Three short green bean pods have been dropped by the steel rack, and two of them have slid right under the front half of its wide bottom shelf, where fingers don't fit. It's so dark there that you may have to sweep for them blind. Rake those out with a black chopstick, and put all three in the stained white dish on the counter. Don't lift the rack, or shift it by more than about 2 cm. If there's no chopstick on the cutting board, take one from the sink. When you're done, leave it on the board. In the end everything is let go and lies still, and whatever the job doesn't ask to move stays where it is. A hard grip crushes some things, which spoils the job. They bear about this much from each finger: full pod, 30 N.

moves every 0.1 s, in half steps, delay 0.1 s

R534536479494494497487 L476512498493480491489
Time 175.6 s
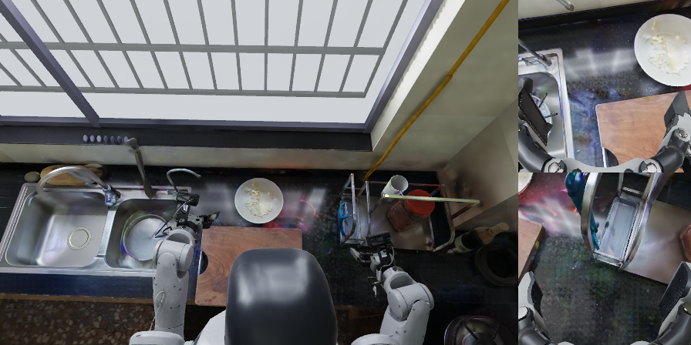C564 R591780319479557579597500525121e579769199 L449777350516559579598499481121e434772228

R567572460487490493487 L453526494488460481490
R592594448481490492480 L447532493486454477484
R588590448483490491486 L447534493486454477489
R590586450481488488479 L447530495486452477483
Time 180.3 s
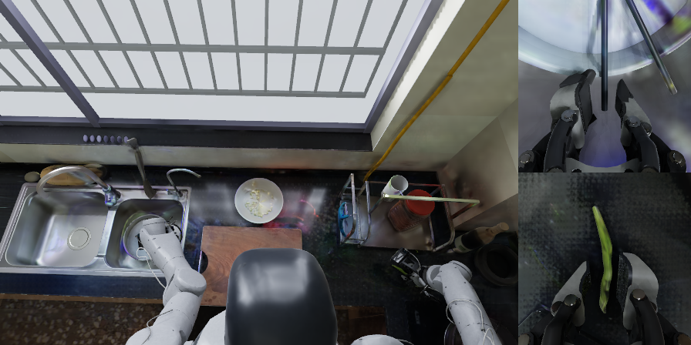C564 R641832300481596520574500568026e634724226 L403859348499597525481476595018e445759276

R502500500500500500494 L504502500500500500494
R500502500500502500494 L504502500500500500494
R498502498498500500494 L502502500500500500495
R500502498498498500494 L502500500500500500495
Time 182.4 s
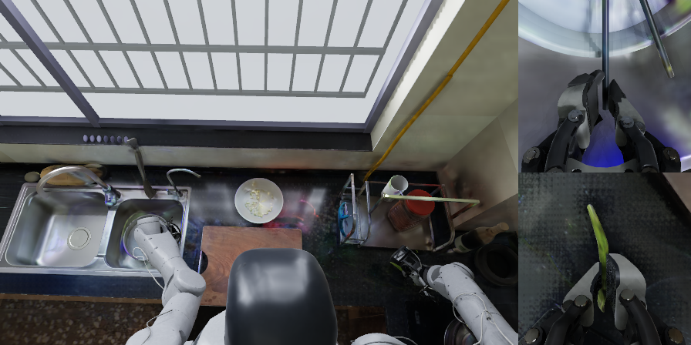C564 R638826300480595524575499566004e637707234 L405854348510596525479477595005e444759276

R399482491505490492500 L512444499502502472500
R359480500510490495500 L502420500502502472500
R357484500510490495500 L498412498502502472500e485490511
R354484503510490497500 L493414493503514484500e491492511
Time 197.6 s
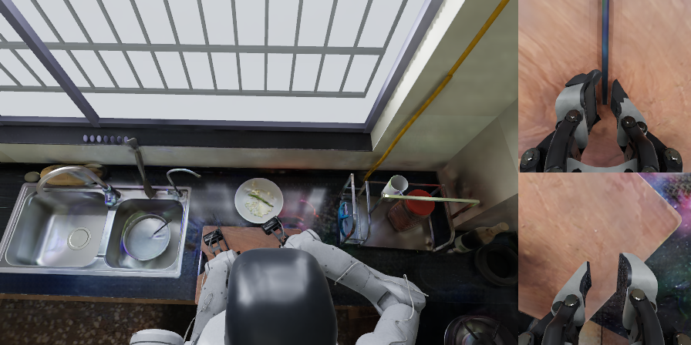C564 R523808321483596522581500559026e600755269 L473825316501595532589484543014e453771219

R419520491507504505500e461496538 L486422501517500507506e508492473
R394522485507502507500e443500541 L455420510521508512511e488496475
R401520493508502503500 L428432522521514512509
R399520489507502505500 L393448533520516516514
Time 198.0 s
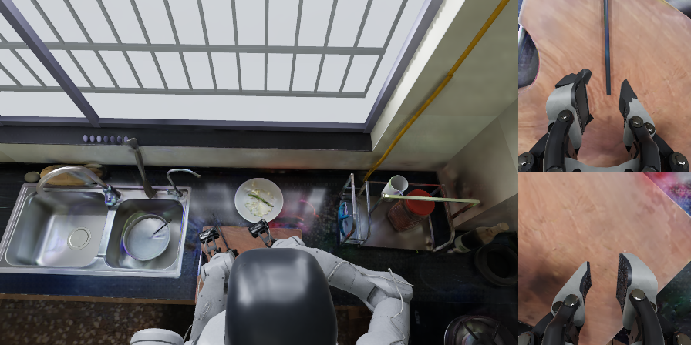C564 R508811320481594528583500556026e592756273 L467812318497590543591485538029e451770216

R396518485505504506500 L379456541520518518510
R398518481502506504500 L373460543520518518515
R396514481500508502500 L373460543518518519511
R398514481498508502500 L371460541518518521515
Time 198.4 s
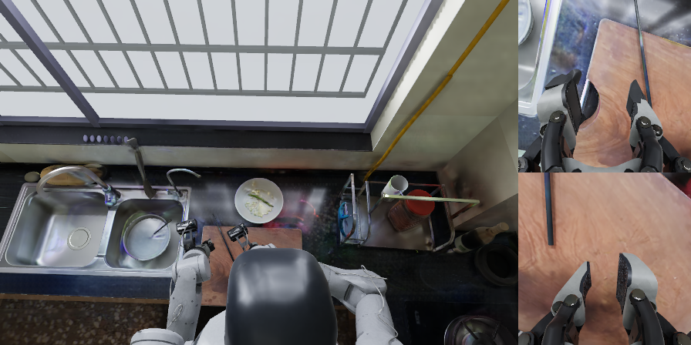C564 R488814318479593532585501552026e576760275 L444803326495583555597492522046e436770215

R398512481500508502500 L371460543520518520510
R439508487 L422478523511508511506
R479504494e478502496 L470494505
R504506504e496502496
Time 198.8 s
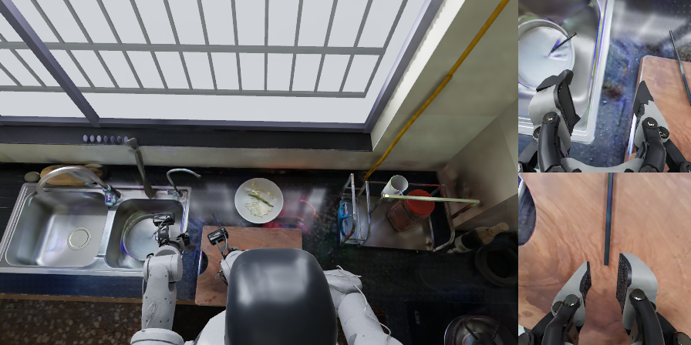C564 R472815315479592532588503548026e561761275 L425797332492576564599500512059e425768215

R504506500
R502504502
R504502504
R502500504
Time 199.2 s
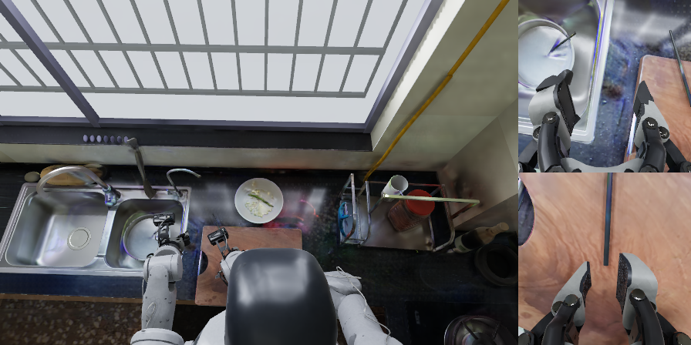C564 R472816314480593532588503548026e561762275 L425797332493577564599500512059e425768215

hold
hold
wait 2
R500516504490504495500
R501528506481508490500
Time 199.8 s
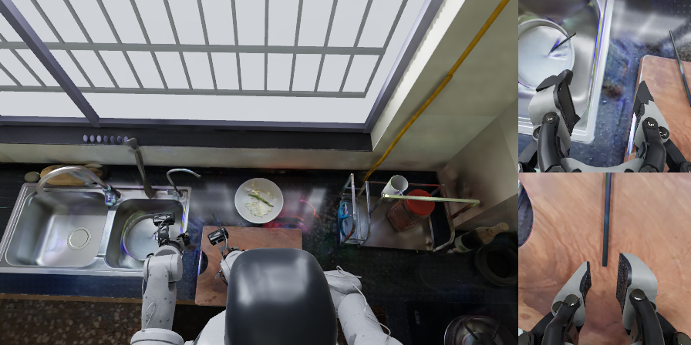C564 R473817315481593531588502547026e560761275 L425797332492577564599500512059e425768215

R495528507483508491500
R490524505488504495500
R494520501492502497500
R496516500
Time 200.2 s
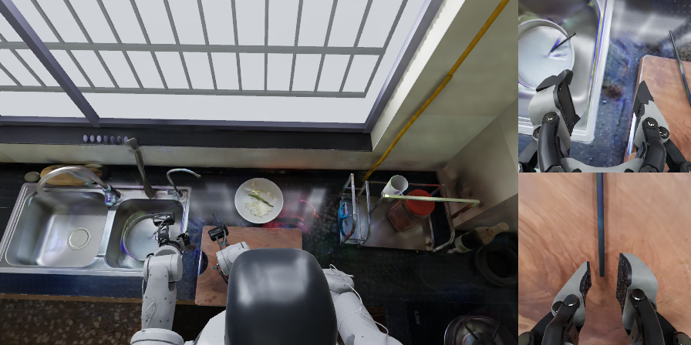C564 R473823316488597522590502543026e555760276 L425797332492577564599500512059e425768215

R496510498
R496508496
R496504496498500500495
R496504496498500500495
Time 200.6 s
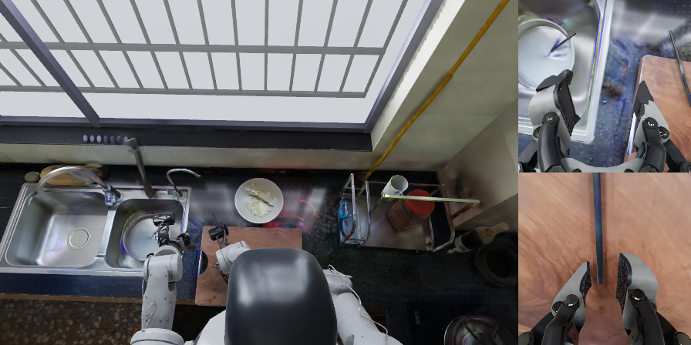C564 R473825317488597521590502543025e553760275 L425797332492577564599500512059e425768215

R496502496498500502494
R496500496500500502494
R498500496500500500494
R498500496500500500494
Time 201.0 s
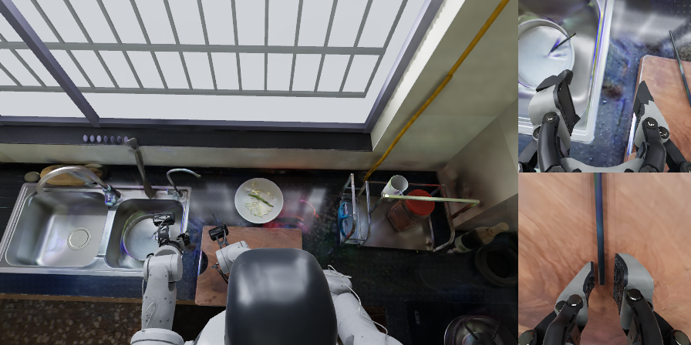C564 R473825316488597521591502542018e553760275 L425797332492577564599500512059e425768215

R498502496500500500494
R498500498500500500495
R498500498500500500495
R500500500500500500495
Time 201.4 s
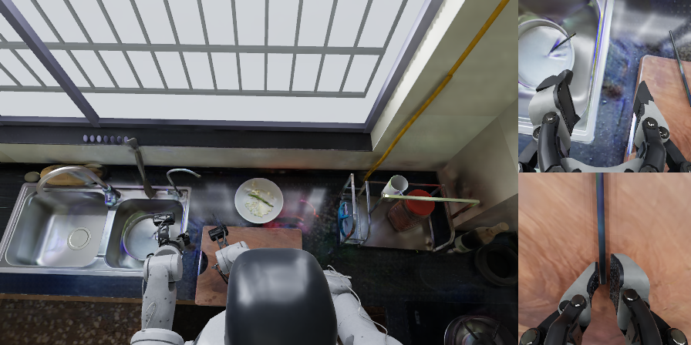C564 R472825316488597521591502542010e553760275 L425797332492577564599500512059e425768215

R500500500500500500495
R500500500500500500495
hold
hold
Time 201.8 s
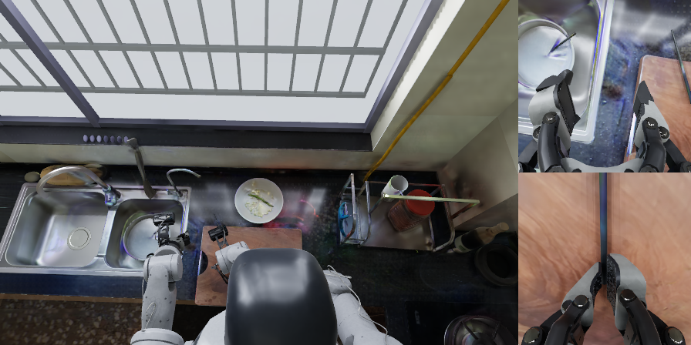C564 R472825316488597521591502542004e555760275 L425797332492577564599500512059e425768215

R500500500500500500507
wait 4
R518472496510494503500
R536442495519488506500
R585456487514486505500
R623482481508488501500
R644500475506490499500
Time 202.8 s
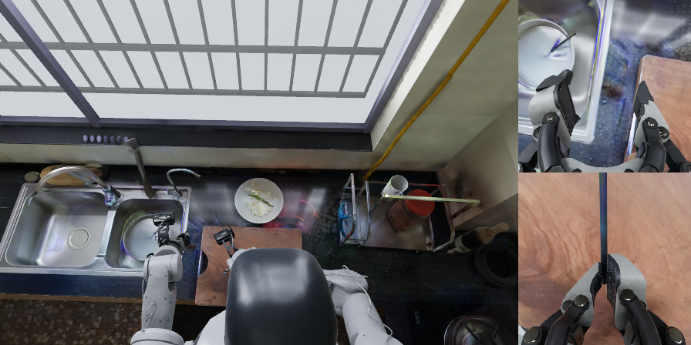C564 R482817314482594529587501550005e569761275 L425797332492577564599500512059e425768215

R644500471504488502500e647500439
R646500469502490502500e642488425
R646502469502492502500
R646502467502494500500
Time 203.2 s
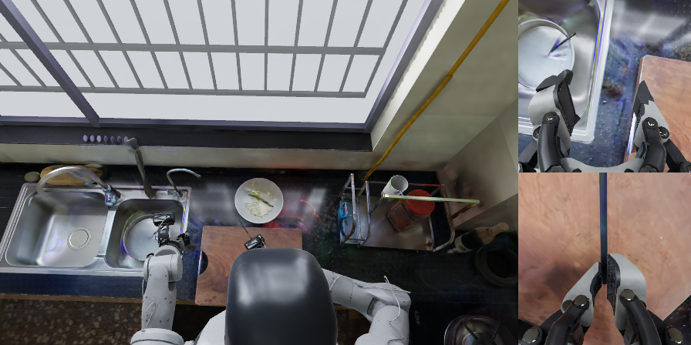C564 R510816308478593530582501557005e597759264 L425797332492577564599500512059e425768215

R648500465502496498500
R647500459
R649502455500498496500
R648504451
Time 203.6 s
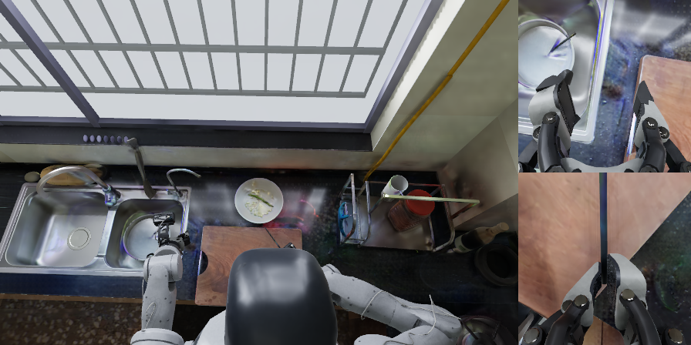C564 R537816301475592530579501561005e621745247 L425797332492577564599500512059e425768215

R648504449e573368417
R650504445495502494500e556354431
R649504441495504492500
R650502445497504492500
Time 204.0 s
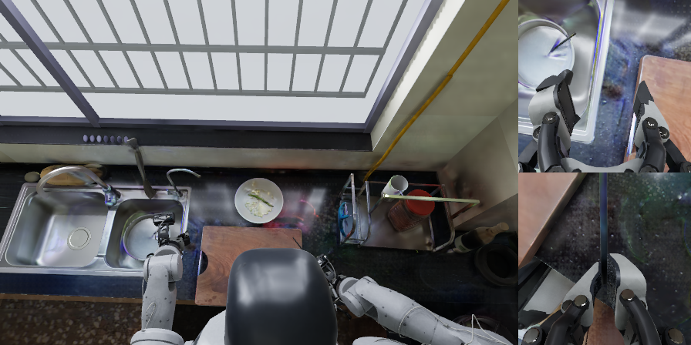C564 R564816291475592530579502561005e635720233 L425797332492577564599500512059e425768215

R647504441495502492500
R652506443493504493500
R652504445493506493500
R650504453495514492500
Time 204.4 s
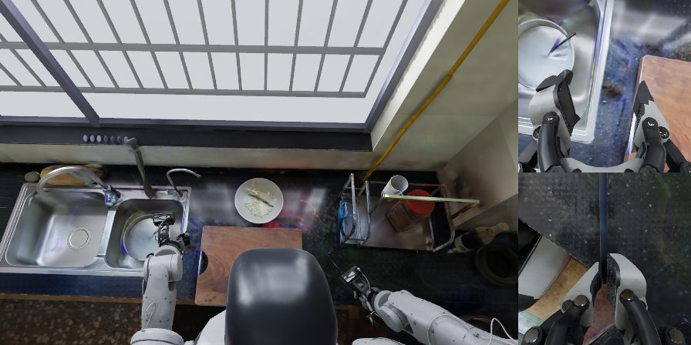C564 R590817281477593529580502560005e636694229 L425797332492577564599500512059e425768215

R647506457493522493500e485442509
R642508466492528495500e489462513
R638508470492534495500
R635508478492542495500
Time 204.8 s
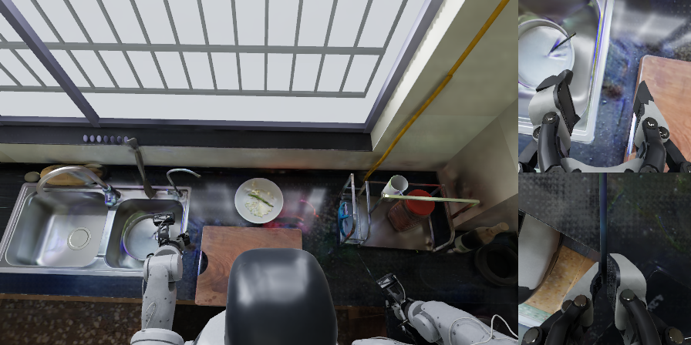C564 R618818273484595528589502545005e634684229 L425797332492577564599500512059e425768215

R631508483492546495500
R630508489492546495500
R626510491492548497500
R610518496494542497500
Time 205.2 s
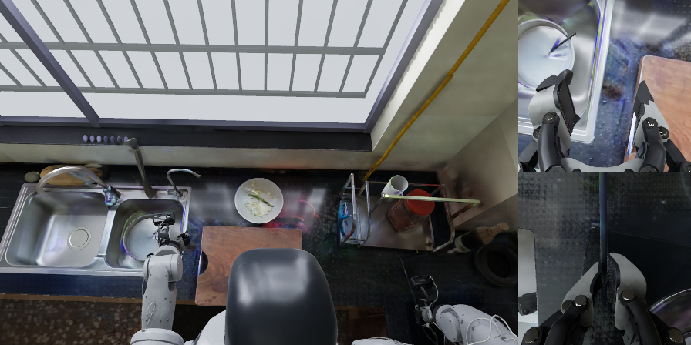C564 R644820269495597525599502513005e634685229 L425797332492577564599500512059e425768215

R592526500496536496500
R549538510498520498500
R516546519
R497532514
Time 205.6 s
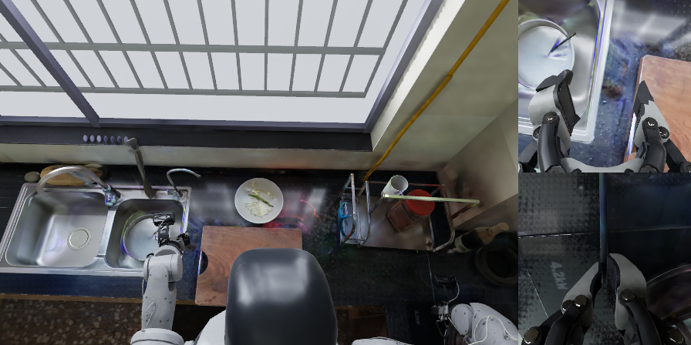C564 R660826269502598521600500492005e636692229 L425797332492577564599500512059e425768215

R499512506
R502500504
R502498504
hold
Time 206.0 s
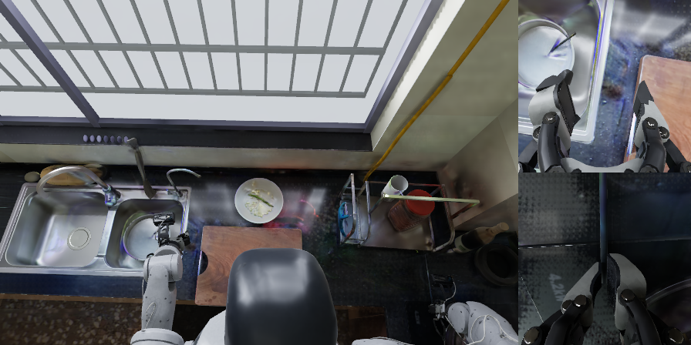C564 R660829270502598522600500492005e636696229 L425797332492577564599500512059e425768215

hold
R501500506496500500500
R501500508488502503500
R502498524494502503500
R501498540
R500500544
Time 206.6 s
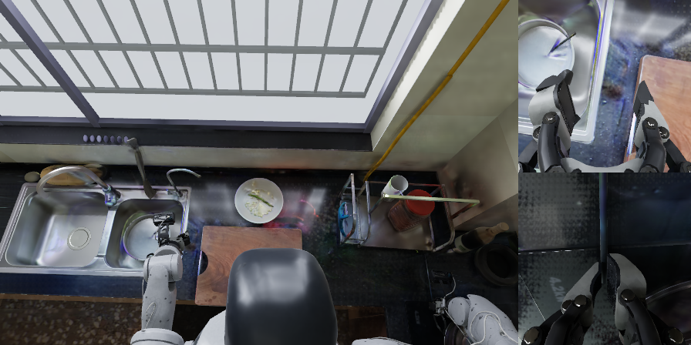C564 R660829272501599516600501491005e636698229 L425797332492577564599500512059e425768215

R502500548504500500500
R505498556
R503500558
R504506564506500499500
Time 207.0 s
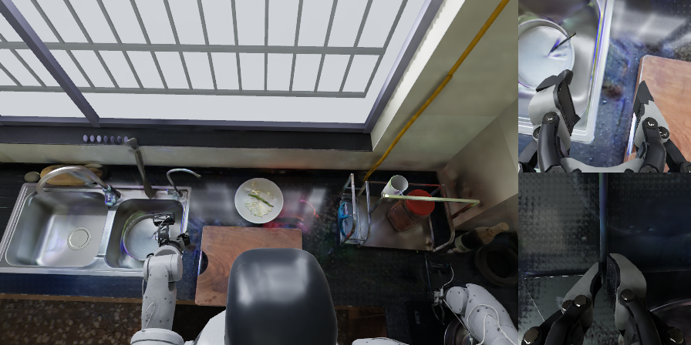C564 R661829281501599517600500492005e637703230 L425797332492577564599500512059e425768215

R502512564508500499500
R493512553506496501500
R484510546506490501500
R487506535502480500500
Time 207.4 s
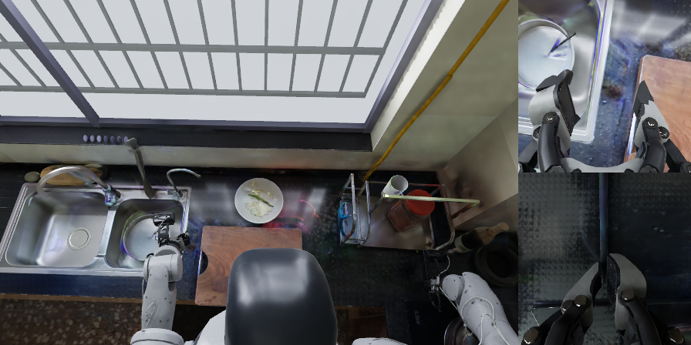C564 R661831292501598521600500494005e637710231 L425797332492577564599500512059e425768215

R492502527500472500500
R502500520500470502500
R507498509498472500500
R508498503496472498500
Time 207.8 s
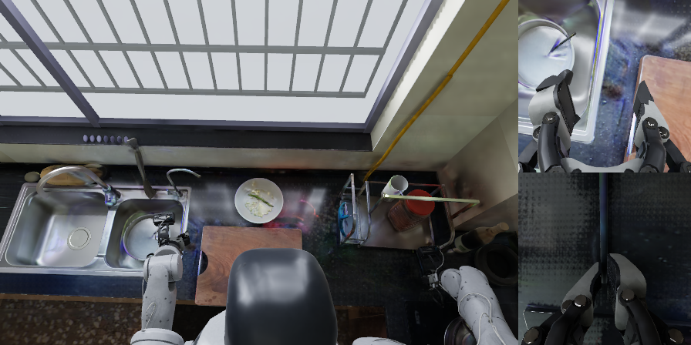C564 R660831296497598520599500515005e636715232 L425797332492577564599500512059e425768215

R506500501498470500500
R506500499500470500500
R504500496500472500500
R499498494500472500500
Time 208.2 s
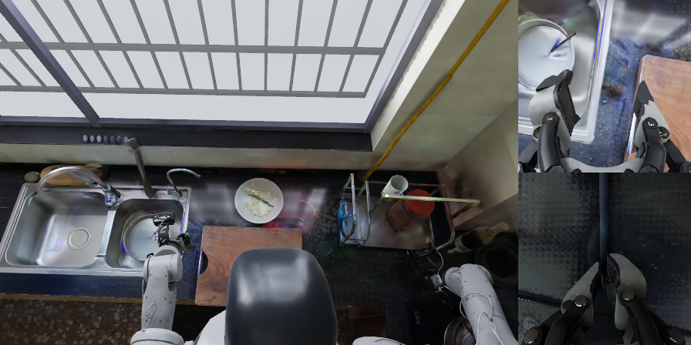C564 R661831295493598516593500537005e636717233 L425797332492577564599500512059e425768215

R499500492500470500500
R497500490500470500500
R495500490500472500500
R491500489498472500500
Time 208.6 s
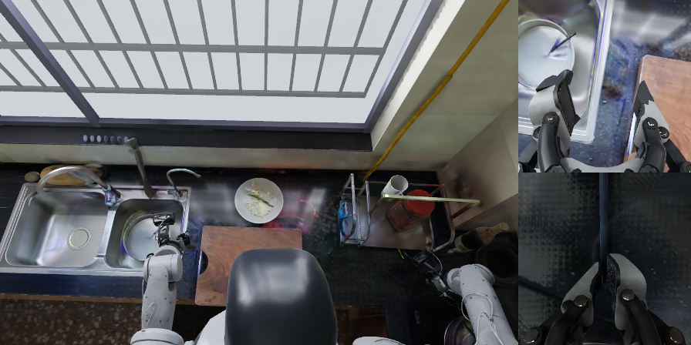C564 R661831293490598514582500557005e636717233 L425797332492577564599500512059e425768215

R489498489498472500500
R485498489500472500500
R481498490500474500500
R477498486498476500500
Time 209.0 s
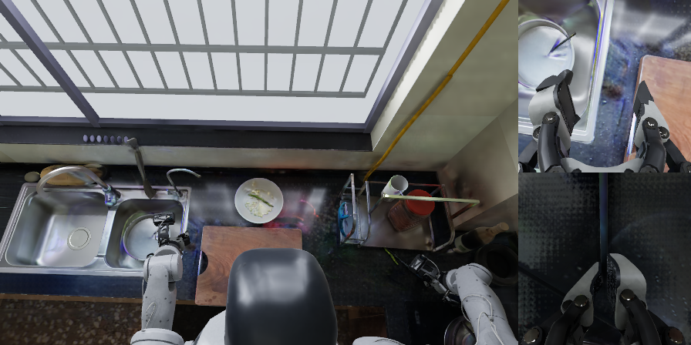C564 R659831292488599512569500572005e636717233 L425797332492577564599500512059e425768215

R475498486498476500500
R475500488498478502500
R477500490498482502500
R481500492500488500500
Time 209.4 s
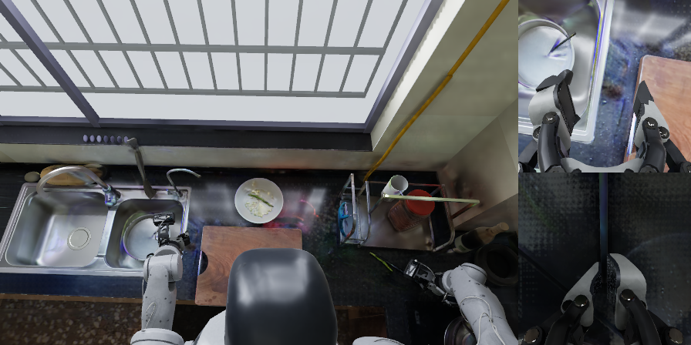C564 R654831290486599509557500582005e636715232 L425797332492577564599500512059e425768215

R485500493500490500500
R491500493
R496498496
hold
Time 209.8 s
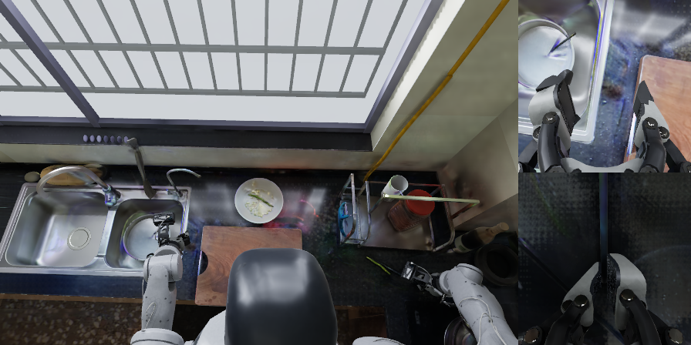C564 R652831289486599508552500586005e636714232 L425797332492577564599500512059e425768215

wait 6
R506502499500510500500
R514502501500520500500
R524502504498530496500
R527502508497538494500
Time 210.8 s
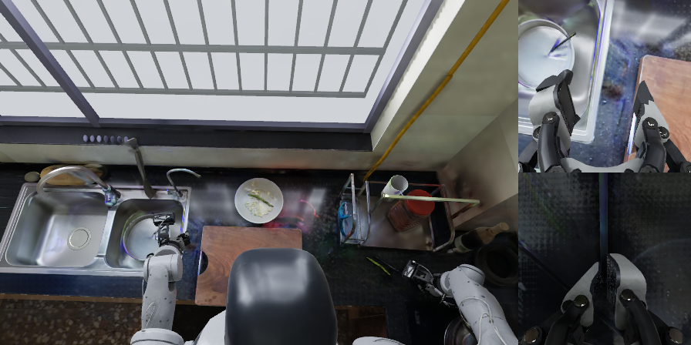C564 R653831289487599509560501580005e636714232 L425797332492577564599500512059e425768215

R518500517498540496500
R514500521498540496500
R504500528500542498500
R498500528502544500500
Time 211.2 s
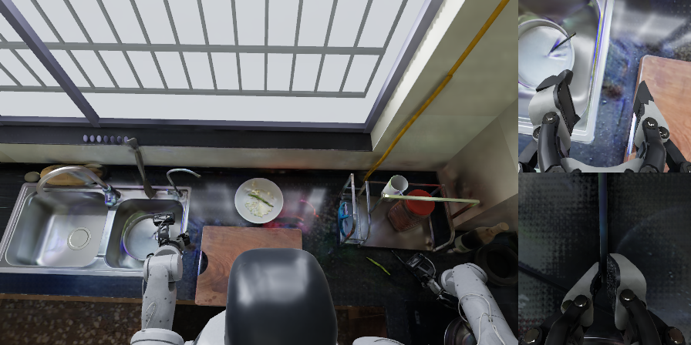C564 R657832291492599509581501558005e636715232 L425797332492577564599500512059e425768215

R487500533502544500500
R477500538500544500500
R462500546500540500500
R456498548500536500500
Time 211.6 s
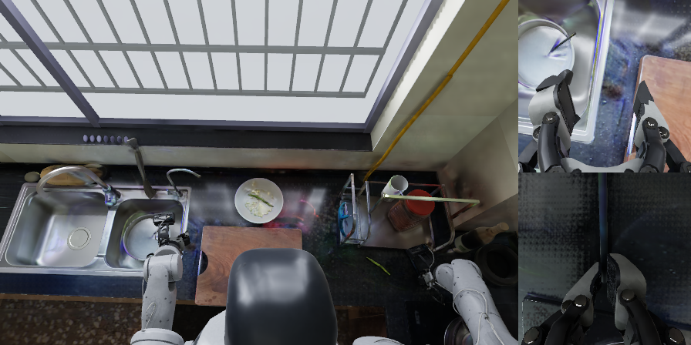C564 R655832297497599511596500528005e636718233 L425797332492577564599500512059e425768215

R450498547500522502500
R450498545500512502500
R454500542500500502500
R455500540500488502500
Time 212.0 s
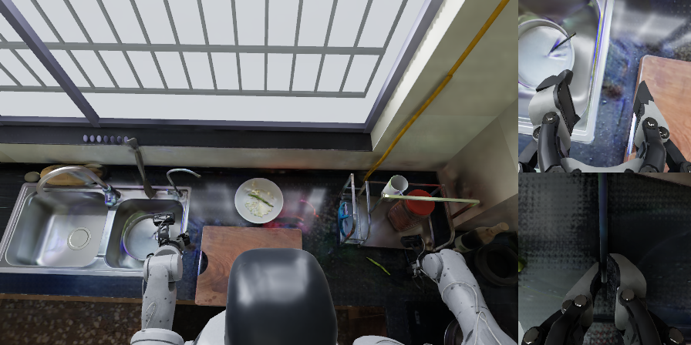C564 R646832304499600510599500514005e635722236 L425797332492577564599500512059e425768215

R467498535500480500500
R473498531500474500500
R482498524500472500500
R491500517500472500500
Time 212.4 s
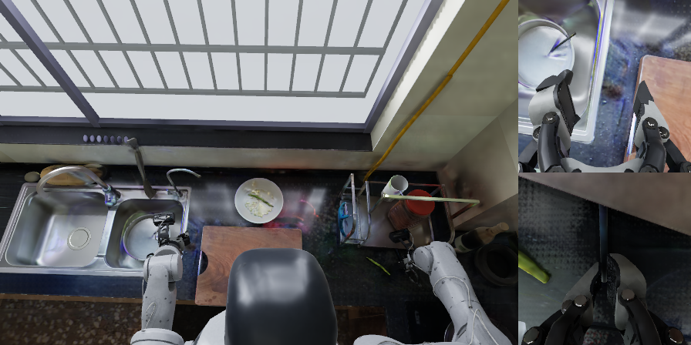C564 R640831310497600509596500530005e633726238 L425797332492577564599500512059e425768215

R499500512500470500500
R501500512500470500500
R503500510500472500500e494518505
R505500510500472500500e494516503
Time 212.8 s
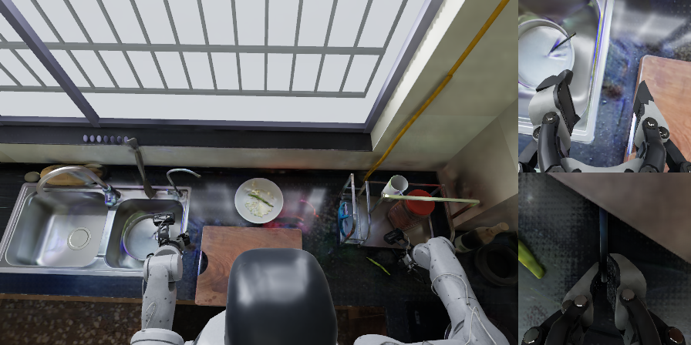C564 R640831312495600507586501551005e633728240 L425797332492577564599500512059e425768215

R506502503500472500500
R510502503500470500500
R514500503500470500500
R514500503502472500500
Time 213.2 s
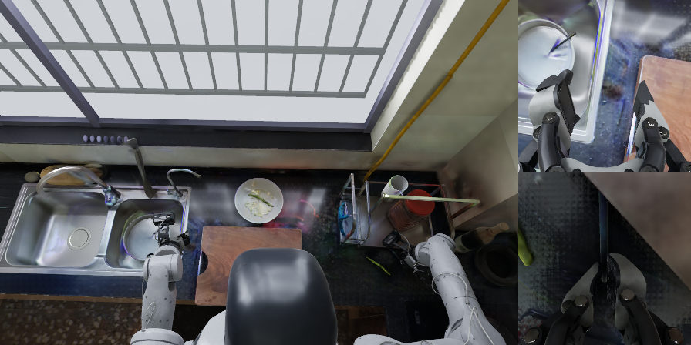C564 R641832312493600505572501569005e632729241 L425797332492577564599500512059e425768215

R516500499502472500500
R520500494500472498500
R525498488500472498500
R527498484500474500500
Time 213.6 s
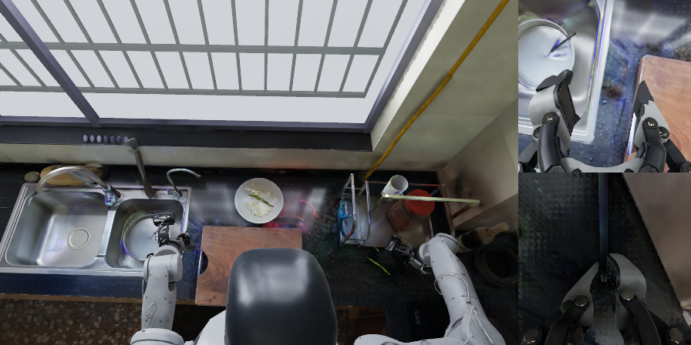C564 R644832311492600504555501583005e632729241 L425797332492577564599500512059e425768215

R528498471500482498500
R523500466500488498500
R516500458498492498500
R510500457
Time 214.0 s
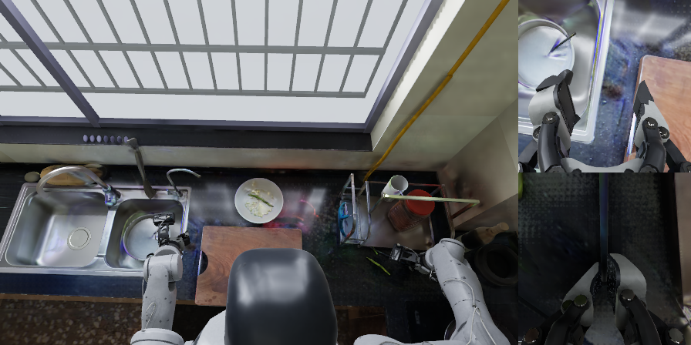C564 R648831305492600504544500590005e633726239 L425797332492577564599500512059e425768215

R504500457e513462483
R502500456e511460483
R502496460500496498500
R501496462
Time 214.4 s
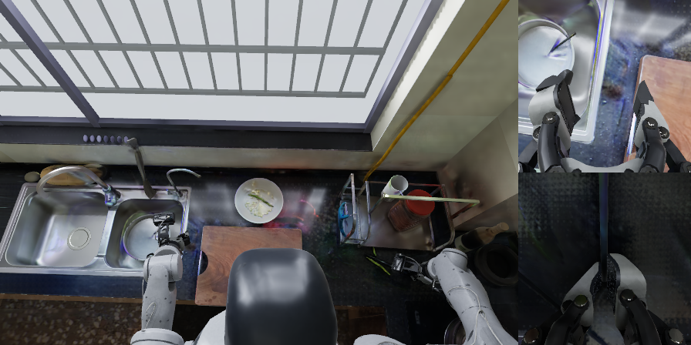C564 R648832297492600503543501590005e635720235 L425797332492577564599500512059e425768215

R499500462500496498500
R497500466500494498500
R498500476
R500500482498496498500
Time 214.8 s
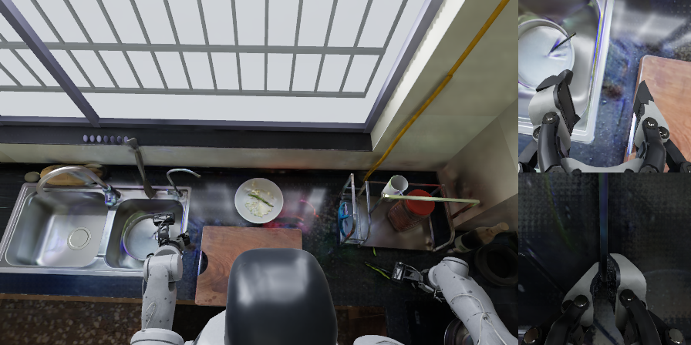C564 R647831290493600503540500592005e636714233 L425797332492577564599500512059e425768215

R501500492
hold
hold
hold
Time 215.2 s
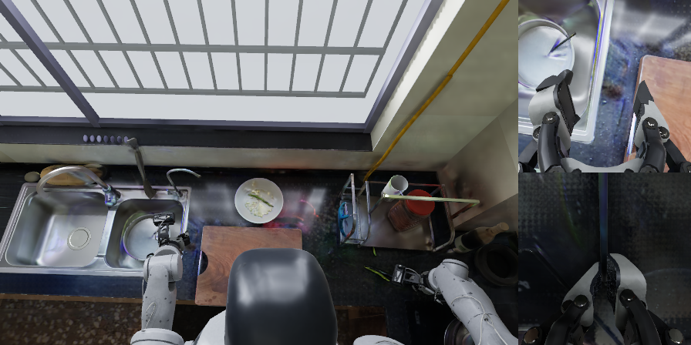C564 R647831289493600502539501592005e636713232 L425797332492577564599500512059e425768215

R514500499500502500500
R528500498500504500500
R548500496500510496500
R556500495500516496500
R548500496500526496500
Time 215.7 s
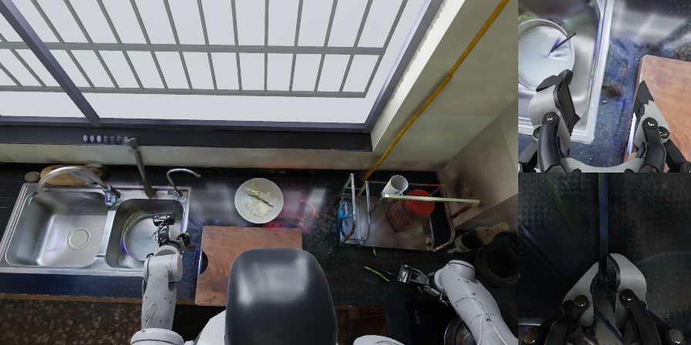C564 R654831287494600502543501590005e636714232 L425797332492577564599500512059e425768215

R538500499500534496500
R505502516500534496500
R479500530498534496500
R458500548500524500500
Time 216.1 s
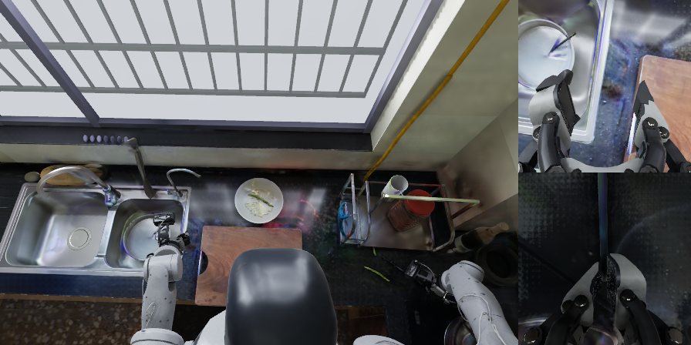C564 R659831287498600501563500577005e636715233 L425797332492577564599500512059e425768215

R457500556502514500500
R461500560502508500500
R461500562502506502500
R466500565
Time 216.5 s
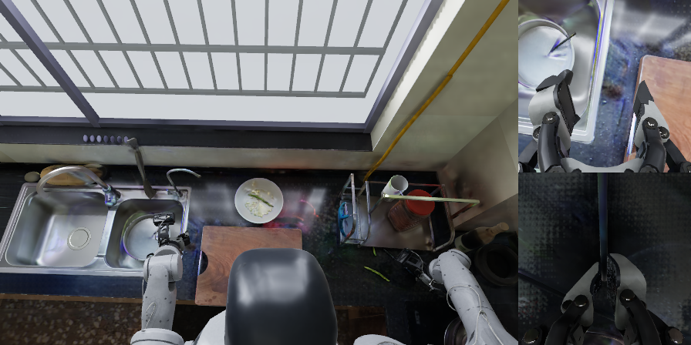C564 R652832296499600500571501571005e635720236 L425797332492577564599500512059e425768215

R472498565502500500500
R473498559
R476498552502496502500
R485498539
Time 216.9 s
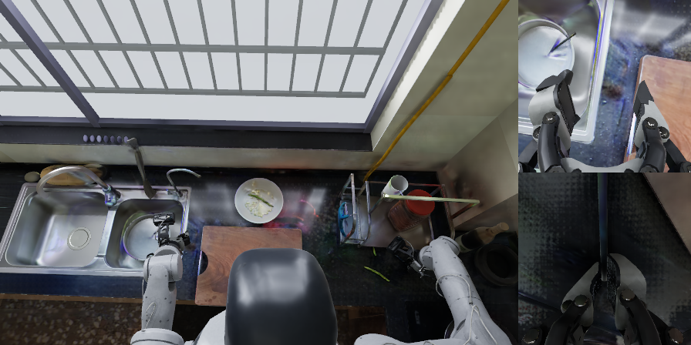C564 R647832307499600500571500571005e633726241 L425797332492577564599500512059e425768215

R491498533
R496500518
R497500510
R500498504
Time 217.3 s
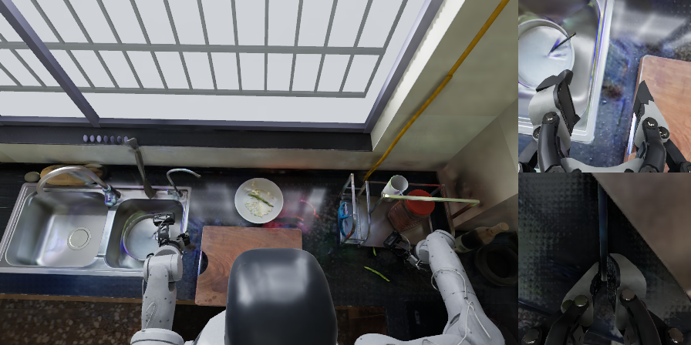C564 R645832311499600501570501572005e631729244 L425797332492577564599500512059e425768215

R500498504
R502498504
R502498504
hold
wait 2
